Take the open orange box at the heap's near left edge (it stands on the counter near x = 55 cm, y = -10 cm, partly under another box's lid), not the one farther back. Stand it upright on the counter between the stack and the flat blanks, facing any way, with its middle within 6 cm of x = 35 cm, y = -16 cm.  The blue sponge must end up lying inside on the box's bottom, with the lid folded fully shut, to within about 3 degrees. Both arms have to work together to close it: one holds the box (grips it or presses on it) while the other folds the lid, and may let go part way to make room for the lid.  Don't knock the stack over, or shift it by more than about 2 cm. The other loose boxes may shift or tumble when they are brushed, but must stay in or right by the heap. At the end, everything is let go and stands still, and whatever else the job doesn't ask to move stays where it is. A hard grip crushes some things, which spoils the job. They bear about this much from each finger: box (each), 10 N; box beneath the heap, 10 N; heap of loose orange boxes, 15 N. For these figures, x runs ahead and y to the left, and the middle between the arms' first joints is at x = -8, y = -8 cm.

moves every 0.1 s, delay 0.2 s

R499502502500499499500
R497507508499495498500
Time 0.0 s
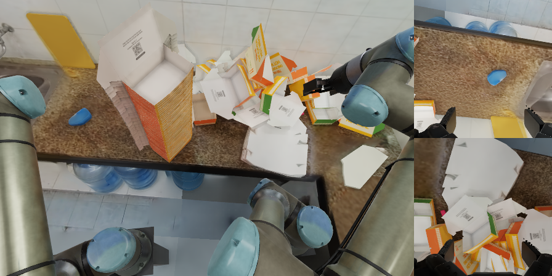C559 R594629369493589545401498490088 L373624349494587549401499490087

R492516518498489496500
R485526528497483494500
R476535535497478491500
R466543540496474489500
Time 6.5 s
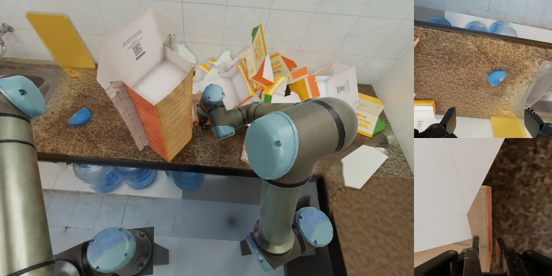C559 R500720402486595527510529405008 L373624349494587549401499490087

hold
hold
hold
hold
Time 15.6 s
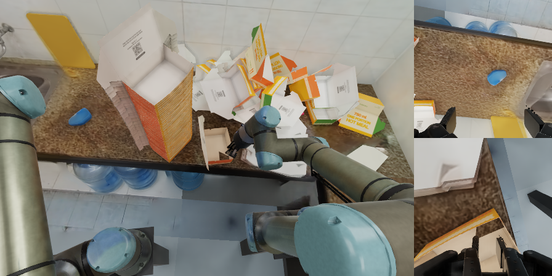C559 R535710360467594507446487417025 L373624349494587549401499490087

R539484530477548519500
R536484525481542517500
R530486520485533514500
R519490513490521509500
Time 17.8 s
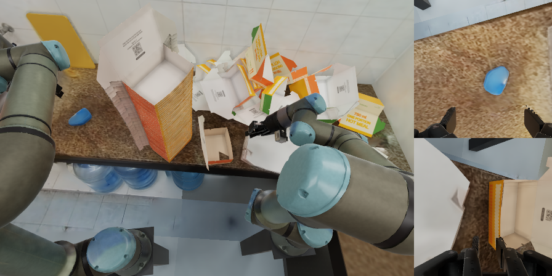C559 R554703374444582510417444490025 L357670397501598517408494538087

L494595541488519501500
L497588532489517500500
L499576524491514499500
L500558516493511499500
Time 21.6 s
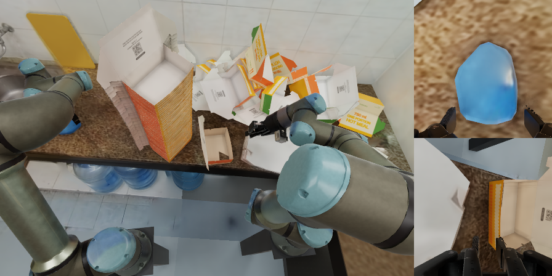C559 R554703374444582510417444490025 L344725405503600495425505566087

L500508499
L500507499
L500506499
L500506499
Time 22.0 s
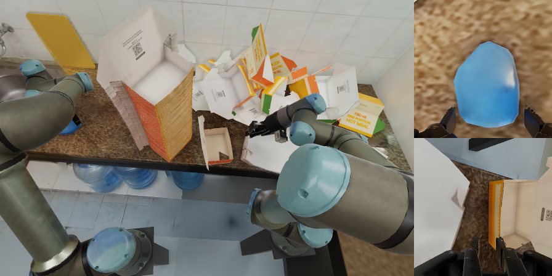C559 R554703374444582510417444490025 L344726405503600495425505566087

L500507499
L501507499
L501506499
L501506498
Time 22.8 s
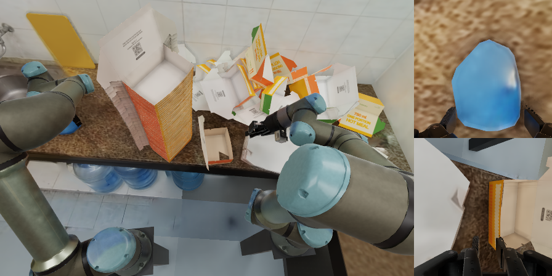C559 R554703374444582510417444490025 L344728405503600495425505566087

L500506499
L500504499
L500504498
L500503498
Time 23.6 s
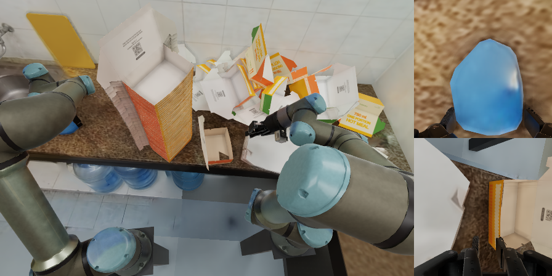C559 R554703374444582510417444490025 L344730405503600495425506566087

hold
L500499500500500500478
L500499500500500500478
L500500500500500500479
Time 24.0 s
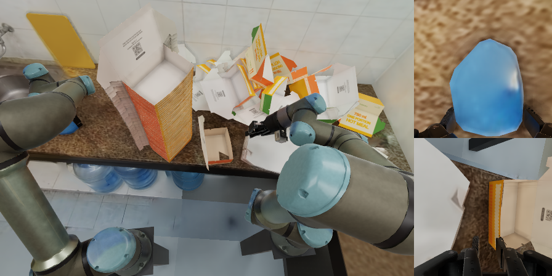C559 R554703374444582510417444490025 L344730405503600495425506566087

L501500499500500500495
hold
hold
hold
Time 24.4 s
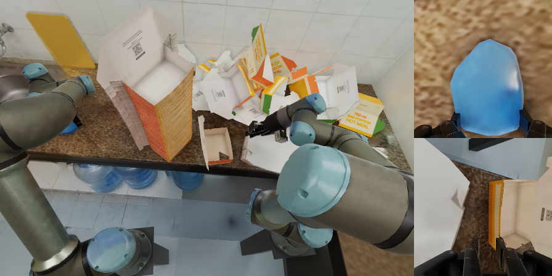C559 R554703374444582510417444490025 L344730405503600495425505566070

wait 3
L501494500
L501488500
L500483501
L500480502
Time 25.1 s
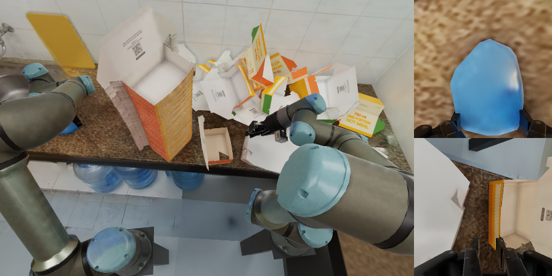C559 R554703374444582510417444490025 L344729404503600494425506566070

L500481502
L500481501
L500488502
L500493502
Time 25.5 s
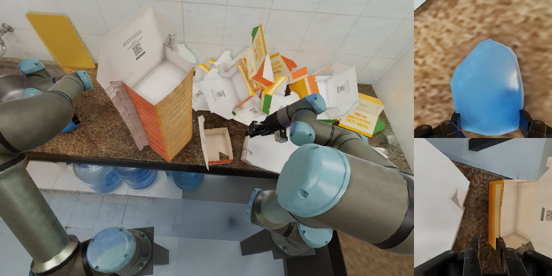C559 R554703374444582510417444490025 L344723404503600494425506566070

L499497502
L500498501
L500498501
hold
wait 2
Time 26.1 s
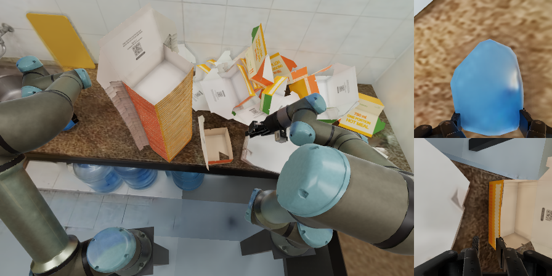C559 R554703374444582510417444490025 L344721405503600495425506566070

hold
L502495499
L506481495500498500490
L513459487500495500490
L521438478501492501490
L528421468501490501490
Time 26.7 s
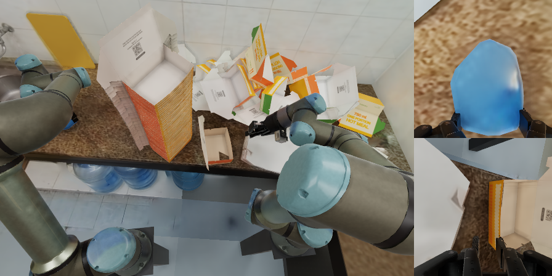C559 R554703374444582510417444490025 L346715403503600495423505564070

L534412458501489501490
L538406446500488501490
L543406434501487501490
L546410424501486501490
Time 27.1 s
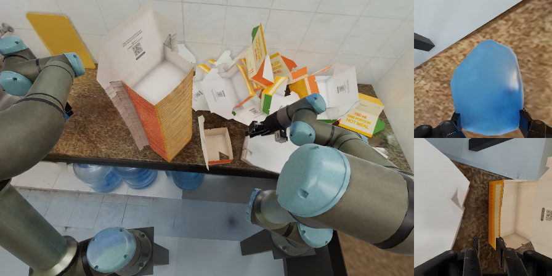C559 R554703374444582510417444490025 L357685389502600496415504553070

L546419416501485501490
L546428411501486501490
L543441408501486501490
L539453409501487501490
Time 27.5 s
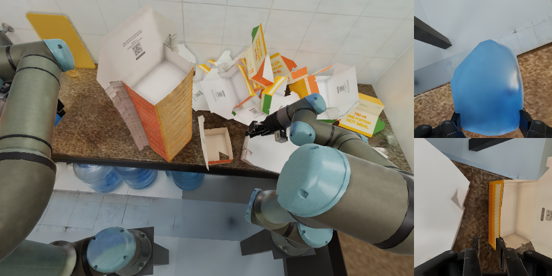C559 R554703374444582510417444490025 L374654360501600498407502537070

L534466415501488501490
L528476424501489501490
L523485437500491501490
L516491452500493500490
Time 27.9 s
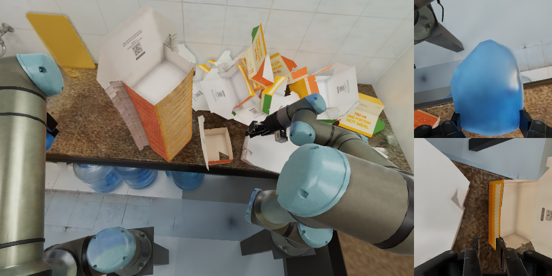C559 R554703374444582510417444490025 L387639328500600500403500523070

L510496471500496500490
L504499487
L501501497
hold
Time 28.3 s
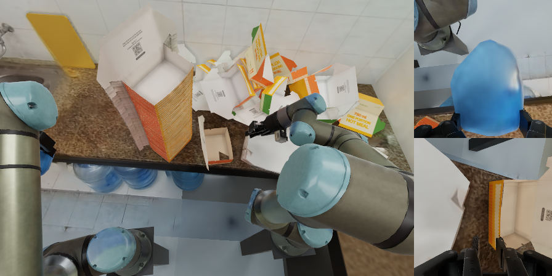C559 R554703374444582510417444490025 L392637315500600500401500516070

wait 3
L502500501
L508499505500502500490
L517499509500504500490
L527498513500506500490
L536497515500507500490
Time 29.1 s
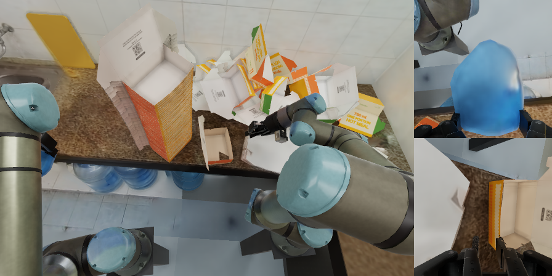C559 R554703374444582510417444490025 L394637317500600500402500518070

L544497516499508500490
L551497515499509500490
L557497513499510500490
L561496509500511500490
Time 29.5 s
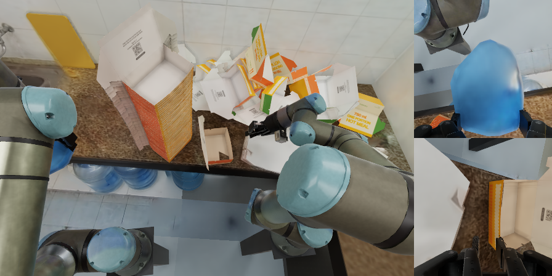C559 R554703374444582510417444490025 L409636322500600499404500527070

L564496503500512501490
L565496497500512501490
L564497492500512501490
L561497487499512500490
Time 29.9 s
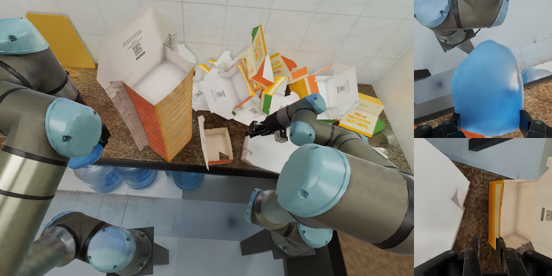C559 R554703374444582510417444490025 L432635324499600499409500541070

L557497482499512500490
L553497478499512500490
L548497475500512501490
L541497475500511501490
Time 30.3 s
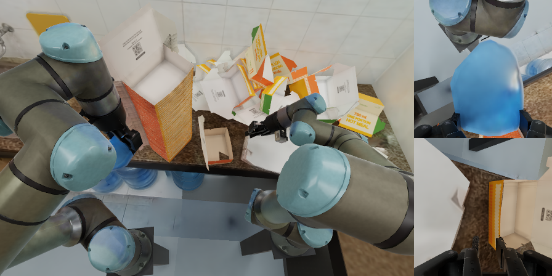C559 R554703374444582510417444490025 L453634319498600498416500554070

L534497475501509501490
L528497478501507500490
L521498480501506500490
L515499485500505500490
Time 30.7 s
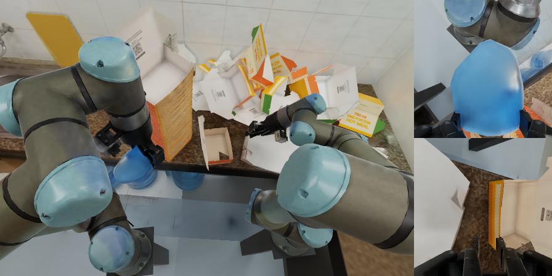C559 R554703374444582510417444490025 L466634310497600499423498564070

L508500490500503500490
L504500496
hold
hold
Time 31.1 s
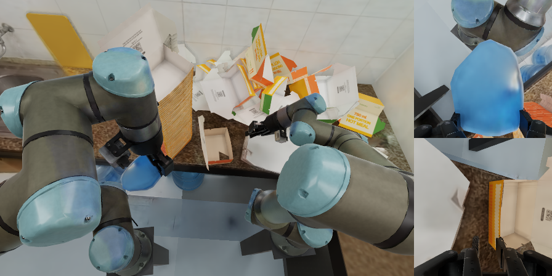C559 R554703374444582510417444490025 L470633306497600499426498568070

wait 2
L504501503
L518505513501496501490
L536513529503490501490
L554523546505484502490
L564535559507480502490
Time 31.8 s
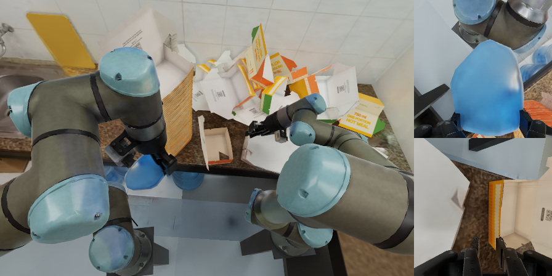C559 R554703374444582510417444490025 L476635310496600500423497564070

L569549570508478503490
L568563578509475503490
L562575583509474503490
L553585584509474503490
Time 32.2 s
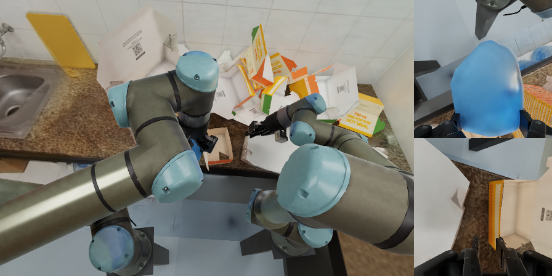C559 R554703374444582510417444490025 L501651334492599508409490541071

L540591580509475503490
L528592574509476502490
L516587563508478502490
L507577552507482501490
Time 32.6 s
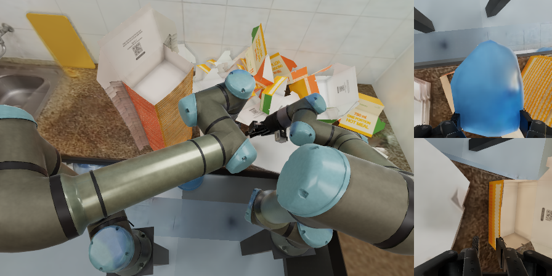C559 R554703374444582510417444490025 L517683363485598516402484508071

L501561538505486501490
L499539523504492501490
L498517510502496501490
L499504503
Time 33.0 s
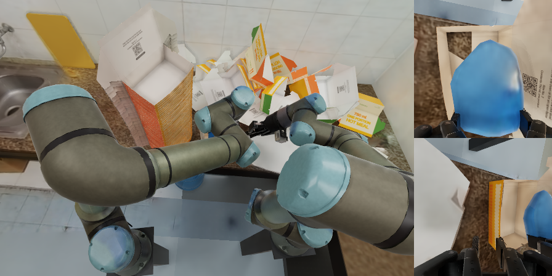C559 R554703374444582510417444490025 L519706378481596520402483489071

hold
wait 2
L500506500
L500512500
L501515500
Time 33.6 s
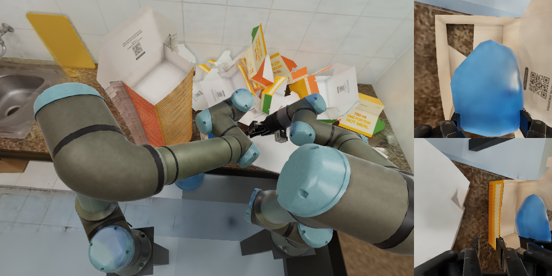C559 R554703374444582510417444490025 L519707379480596521402483488071

L501514500
L501512500
L501512499
L501509499
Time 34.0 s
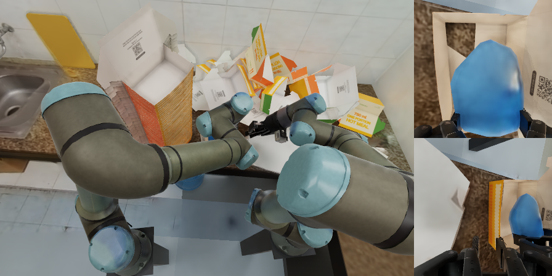C559 R554703374444582510417444490025 L519712379480596521402483487071

L501508499
L501507500
L500508500
L500507500
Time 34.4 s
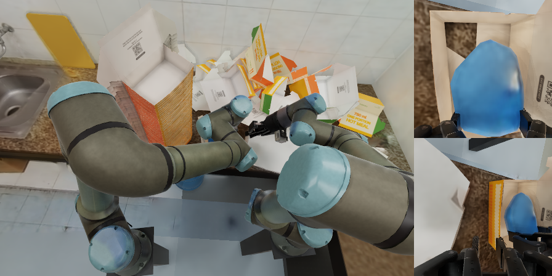C559 R554703374444582510417444490025 L520715379480596521402483487071

L500507500
L500506500
L500506500
L500505500
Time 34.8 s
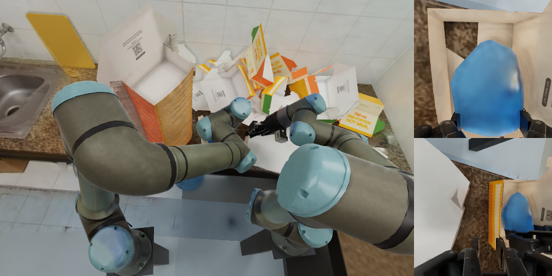C559 R554703374444582510417444490025 L520718379480596521402483487071

L500504500
L500504500
L500503500
L500504500
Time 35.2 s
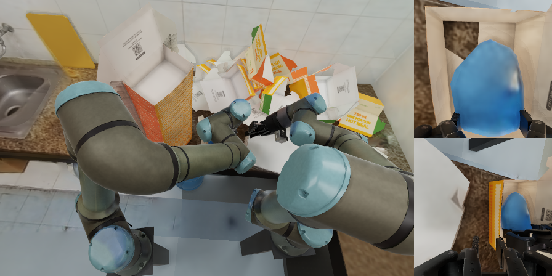C559 R554703374444582510417444490025 L520719379480596521402483487071

L500503500
L500503500
L500503500
L500503500
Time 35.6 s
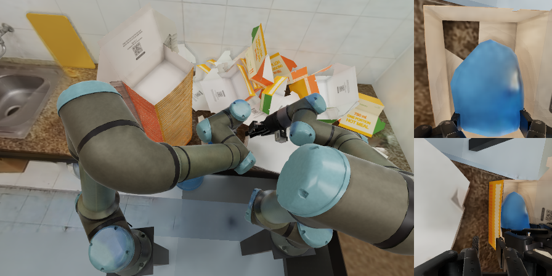C559 R554703374444582510417444490025 L520720379480596521402483487071

L500504500
L500503500
L500504500
L500503500
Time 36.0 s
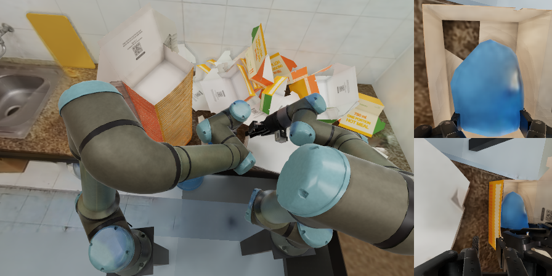C559 R554703374444582510417444490025 L520721379480596521402483487070

L500503500
hold
hold
hold
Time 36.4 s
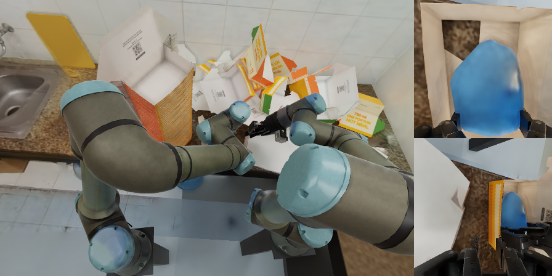C559 R554703374444582510417444490025 L520722379480596521402483487070

hold
L500500500500500500514
L500500500500500500508
L500500500500500500508
hold
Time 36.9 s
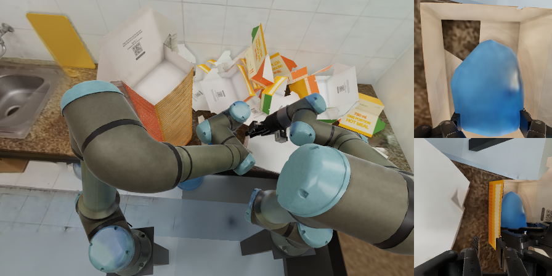C559 R554703374444582510417444490025 L520722379480596521402483487079

hold
hold
hold
hold
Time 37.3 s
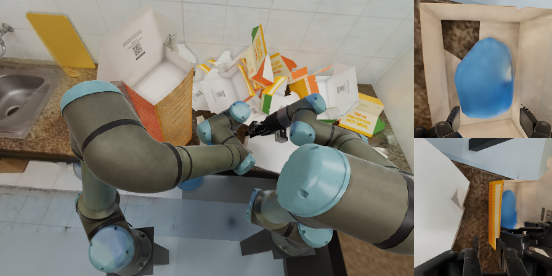C559 R554703374444582510417444490025 L519722378480596521402482488078

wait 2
L501494500
L501488500
L502482500
L503481500
L503481501
L503481501
L503481501
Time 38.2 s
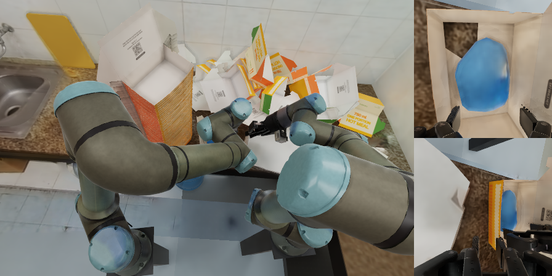C559 R554703374444582510417444490025 L520716378480596520402482488078

L502484500
L502490500
L501495500
L501497501
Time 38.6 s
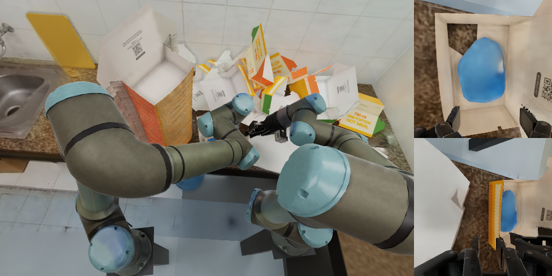C559 R554703374444582510417444490025 L520711378480596520402482488078

L501498501
L501498501
hold
hold
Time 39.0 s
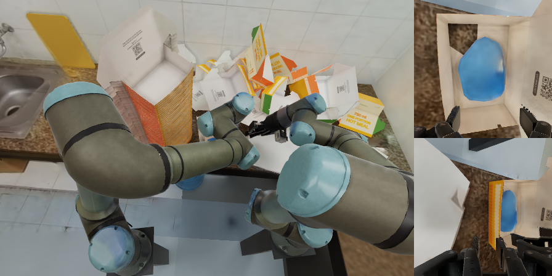C559 R554703374444582510417444490025 L521711379480596521402482488078

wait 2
L500494496501501500500
L498478485504501499500
L493457470509501498500
L487442458514501496500
L480439453516502494500
L475444454516502493500
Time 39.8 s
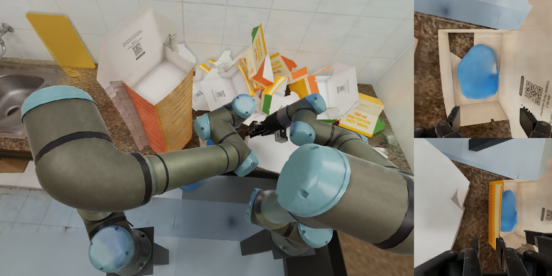C559 R554703374444582510417444490025 L519698370483594530402486487078

L473454460514502492500
L477467469512501493500
L484482480508501495500
L492493491504500498500
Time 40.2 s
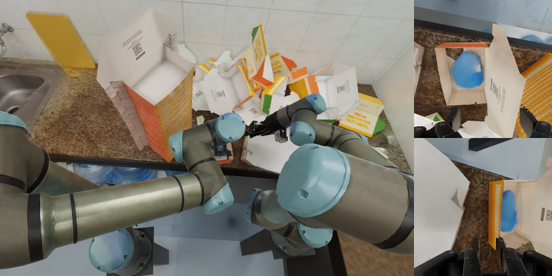C559 R554703374444582510417444490025 L510680355493588547401498488078

L497500498
L500501500
hold
hold
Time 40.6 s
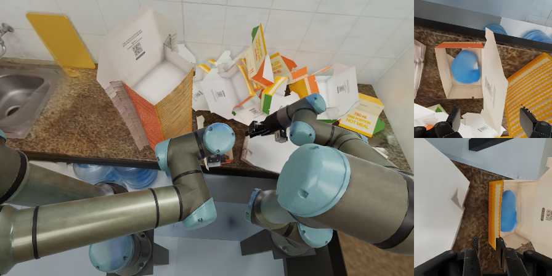C559 R554703374444582510417444490025 L508678353494586550401501488078

R496501495498499498500 L497501500499500500460
R492501491497498497500 L494501501499500500460
R489501488497498495500 L491501501500500500460
R493499493499499497500 L493501501500500500460
R493500492498499496500 L493501501500500500460
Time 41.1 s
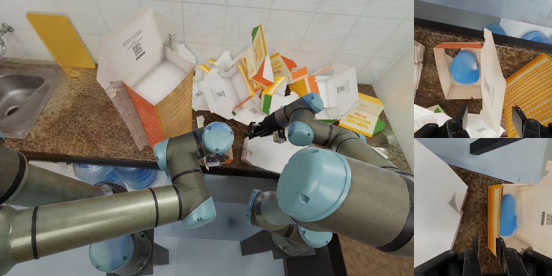C559 R552703371446584507416447490025 L506678353494587550401500488045

R492502491498499496500 L492501502500500500462
R489502489497499495500 L491500502500500500477
R489503490498499494500 L490501502500500500493
R489504489497499494500 L491501502
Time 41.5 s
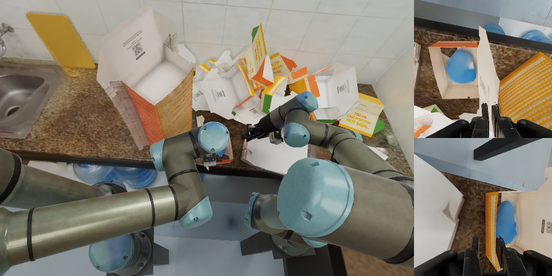C559 R549704368450587504414451490025 L504678354494586550401500488000

R489504490498498493500 L491502501
R493502493499499496500 L494501501
R493503493499499495500 L493502501
R493504493499499494500 L492502501
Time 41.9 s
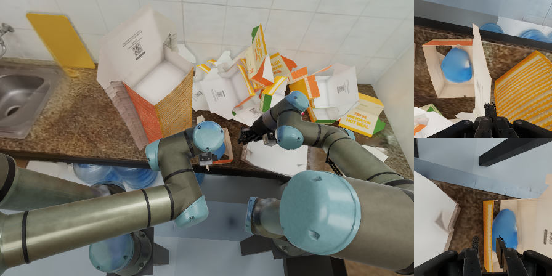C559 R545705364457590500410457490025 L501679354494586550401500488000

R490506491498499492500 L490502501
R490507492498499492500 L491504501
R490508493499499491500 L492505501
R489510494499499491500 L492507500
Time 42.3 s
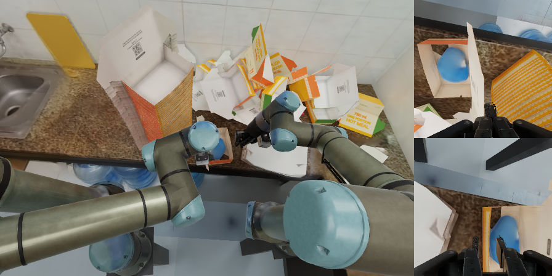C559 R542707362464593498407464490025 L498679355494586550401500488000

R493506496500500494500 L494504500
R494507498500500494500 L496506499
R496507499501500493500 L498506500
R493510498500499491500 L498508499
